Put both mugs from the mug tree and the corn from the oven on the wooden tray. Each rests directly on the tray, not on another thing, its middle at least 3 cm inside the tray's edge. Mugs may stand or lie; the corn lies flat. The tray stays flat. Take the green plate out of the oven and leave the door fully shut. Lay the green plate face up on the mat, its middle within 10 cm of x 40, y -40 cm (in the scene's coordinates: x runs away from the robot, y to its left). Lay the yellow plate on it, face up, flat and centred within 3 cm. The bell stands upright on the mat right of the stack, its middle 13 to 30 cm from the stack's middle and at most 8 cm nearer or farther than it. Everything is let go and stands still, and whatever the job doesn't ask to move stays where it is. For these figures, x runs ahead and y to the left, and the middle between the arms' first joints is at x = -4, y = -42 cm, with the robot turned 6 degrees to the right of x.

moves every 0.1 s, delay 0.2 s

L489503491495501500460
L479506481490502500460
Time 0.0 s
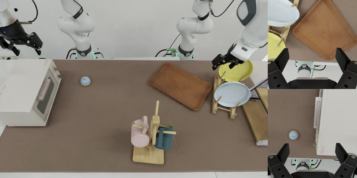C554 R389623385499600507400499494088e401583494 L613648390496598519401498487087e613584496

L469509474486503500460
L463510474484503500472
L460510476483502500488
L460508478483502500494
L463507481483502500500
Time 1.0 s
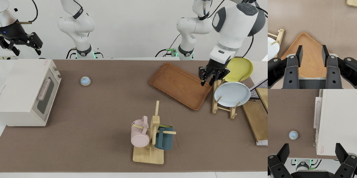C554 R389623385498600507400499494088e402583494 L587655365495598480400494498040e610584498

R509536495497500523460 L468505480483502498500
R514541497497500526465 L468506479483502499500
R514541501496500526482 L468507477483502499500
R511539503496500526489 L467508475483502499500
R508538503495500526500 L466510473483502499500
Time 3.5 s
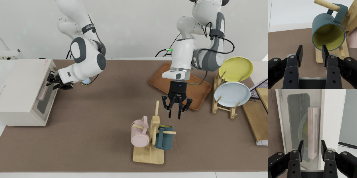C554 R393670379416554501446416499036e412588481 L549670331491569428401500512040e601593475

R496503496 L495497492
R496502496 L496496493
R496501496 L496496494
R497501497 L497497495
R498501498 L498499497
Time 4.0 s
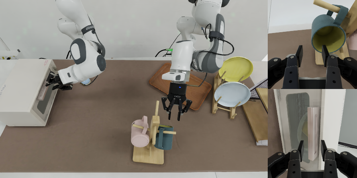C554 R392671379415553500447415500036e412588481 L548670329491568427401499512040e601594474

L499500498
hold
hold
hold
hold
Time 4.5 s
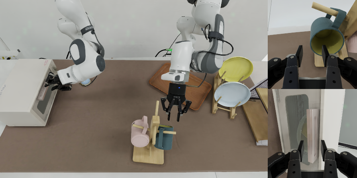C554 R391671378415553500447415500036e412588481 L548670328491567426401499512040e600595472

hold
R494505500 L499507493
R487510500 L498515484
R481513500 L497522476
R478514501 L496526471
R481512501 L495523473
R484509501 L495518477
R491504501 L497509485
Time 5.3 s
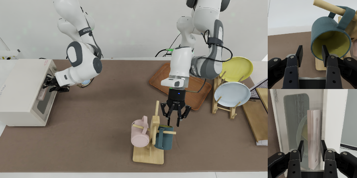C554 R386676378415553500447415500036e411588480 L548676322491568427401499512040e599599468

R495501501 L498502491
R498500500 L500497495
L501496498
L501497499500499500460
L501499499500499499460
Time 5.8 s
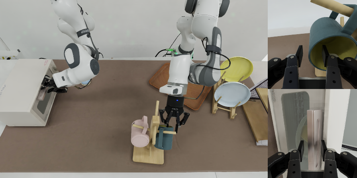C554 R384677378415553500447415500036e410588480 L546679318490567426401499512039e597602463

R498499500500500500464 L501500500500499499462
R498499501500500500464 L501500500500499499479
R499499501500500500464 L500500501500500500492
R502498502500499499477 L500501501501500500492
R502498502500500499477 L502496500501500500492
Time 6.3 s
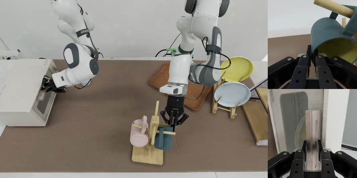C554 R383677378415553500447415500024e410588480 L546679318491567426401499512008e597602463

R502498502500500499477 L503492500
R508499502500500505490 L503488500
R515500502500500510490 L504485500
R522501502500500515490 L504487501
R528503502500500518490 L504490503
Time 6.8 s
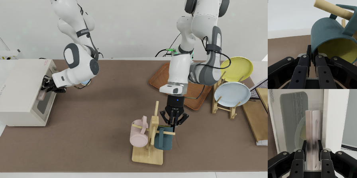C554 R383677378414551499449414500023e411589479 L546677317491566426401499511008e597602463

R532506502501501519490 L504493504
R533507502501502519490 L504495505
R532509502501503519490 L503495505
R532510502501503519490 L503495505
R531512502501503519490 L504495505
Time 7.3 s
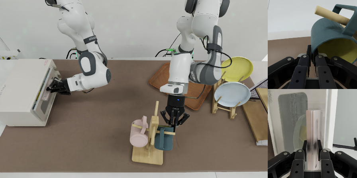C554 R390678378404529497471404500022e417594471 L546676317491566426401498511008e598602463

R530513502501503519490 L503497505
R528514502500503518490 L503500505
R525513502500503515490 L501502505
R522512502500503513490 L500503504
R517509502500503508490 L500502503
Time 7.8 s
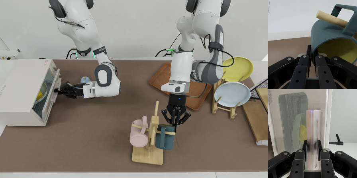C554 R398682378400505497495400500022e425603461 L547674317491567427401499512008e598601464

R515508502500503506490
R514508502500503506490
R515509502500503507490
R515510502500502508490
R516510502500502508490
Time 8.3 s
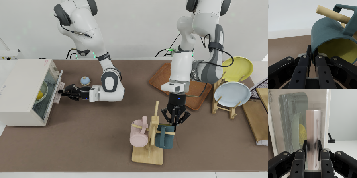C554 R401684378400495498505400500022e429610456 L547675318491568427401499512008e599601464

R513508502500502506490
R511506502500502503490
R509505502
R508504502
R508504502
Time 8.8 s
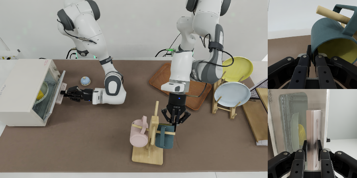C554 R403685378401488497512401500022e432614453 L547675318491568427401499512008e599601464

R508504502
R508503502
R508503502
R507503502
R506502502
R505501502
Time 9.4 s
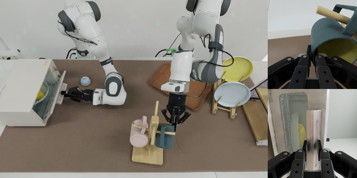C554 R403686378401487499513401500022e433615453 L547675318491568427401499512008e599601464

R503499502
R502498501
R502498501
R502498501
R502498501
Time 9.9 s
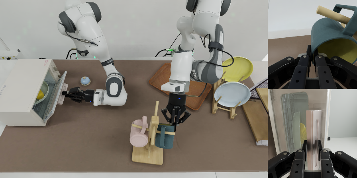C554 R404687378401488500512401500022e433616452 L548674318491568427401499512008e599601464

R502498501
R502498501
R502498501
R502498501
R501498501
R501498501 L507499498
R501498501 L514497496
R501498501 L525493494
R501498501 L534489492
R501498501 L539487492
R501498501 L540486494
R501498501 L537490505503501499493
R501498501 L534494517506501499493
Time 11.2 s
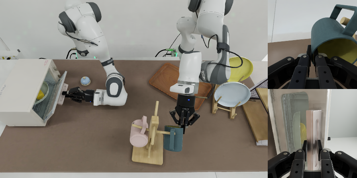C554 R404687378401488500512401500022e433616452 L561671313492567426401499510008e603600465

R501498501 L529500533510501499493
R501498501 L526505545514501498493
R501498501 L523507552516501497493
R501498501 L522507555516501497493
R501498501 L522507556516501497493
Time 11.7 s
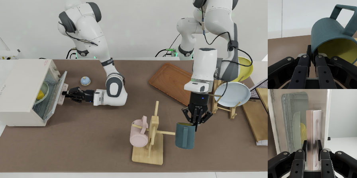C554 R404687378401488500512401500022e433616452 L571671320491574434401497511008e608596469

R501498501 L522508555516501497493
R501498501 L523508555516501496493
R501497501 L523508555516501497493
R501497501 L523507553515501497493
R502498501500500500518 L522507553515501497493
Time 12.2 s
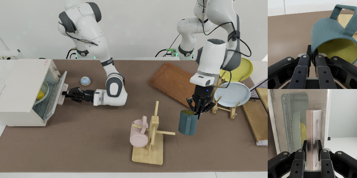C554 R404687378401488500512401500022e433616453 L579674337492586449401497510008e610590480

R502498501500500500518 L522507552515501497493
R503498501500500496540 L522506552515502497493
R503498501500500492540 L522506552515502497493
R499498500501500485540 L523506552515501498493
R494496500501500479534 L523505552515501498493
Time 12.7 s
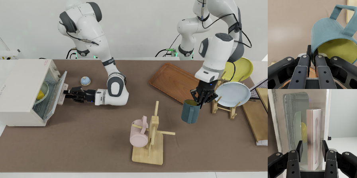C554 R409688378400493499507400500060e433614454 L588678355494595468401497510008e610586490

R485489500501500475521 L524505551515501498493
R477482501502500472508 L524505551515501497493
R469479503502499472500 L524505551515501497493
R463478506502499472500 L523505551515501498493
R462488509502498474500 L523504550515501498493
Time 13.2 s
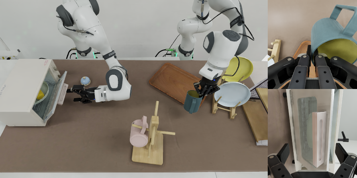C554 R410687376404526500474404502088e427605460 L596682372496599486400498510008e610584496

R463497511502498476500 L523504550515501498493
R466510513502498481500 L523504550515501498493
R470519513502498485500 L523504550515501499493
R483524513502498488500 L523504550514501499493
R494526513503498489500 L524503550513501499493
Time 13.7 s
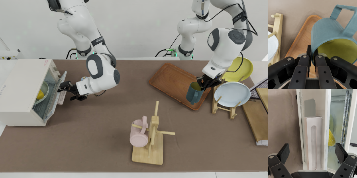C554 R404688375415552500448415502088e418596468 L603685386498600504400498509008e610583500

R504523512503498489500 L524503551511501499493
R509521511502498489500 L524503552509501499493
R509520510502499489500 L524503551508501499493
R508521509502499488500 L523504551506501499493
R507523508502499487500 L523506551503501499493
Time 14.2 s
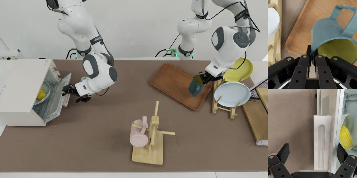C554 R412698376424565499435424501088e417595469 L612688402498598518400497509008e610583505

R498517508502499491500 L516503539
R494518507502499491500 L513510531
R493518507502499492500 L509515523
R493519507502498491500 L508520518
R489513508503498494500 L507515513
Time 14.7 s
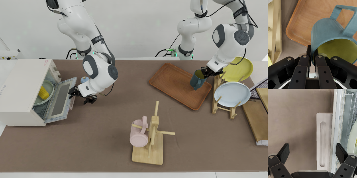C554 R420705377435576499424435502088e416595469 L617692414499598521400497509008e609582512

R487512508503498495500 L506513508
R487511508503499496500 L505510504
R487511508502499496500 L504510502
R486511508502498496500 L504510502
R485511508502498496500 L503510501
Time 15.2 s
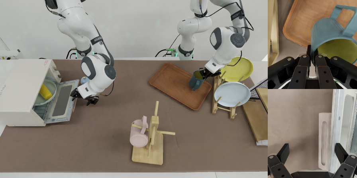C554 R423709377441581499419441502088e415595469 L618698417499598520400497509008e609582513

R485510508502498497500 L503510501
R485509508503498497500 L503511500
R485509508503498497500 L503511499
R484507508503498498500 L503509499
R483505508 L502507498
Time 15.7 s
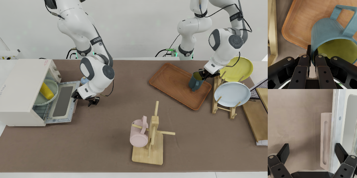C554 R424712377445583499417445502088e415595469 L618701418499598519400497509008e609582513

R482504508 L502505498
R483504508 L502504498
R483504508 L502503498
R484502506 L502503498
R487499504 L502503498
